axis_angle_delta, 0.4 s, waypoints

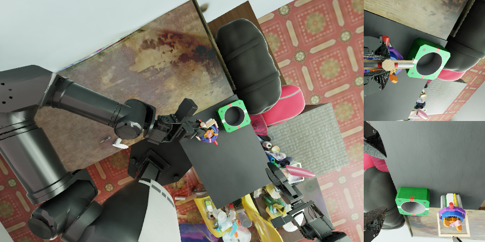R 469 -302 150, 23 68 -70, 22 66 72, 85. L 407 34 157, 42 -57 -71, -17 -82 55, 18. Camera 416 173 819, -8 -7 -99, 66 -75 0

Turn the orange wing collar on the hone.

right position: 0.0 0.1 0.0; rotation: -0.70 -0.10 -0.71 0.1; gripper: 8.5
left position: 0.1 1.5 -1.2; rotation: -0.98 0.22 0.00 11.0; gripper: 0.0
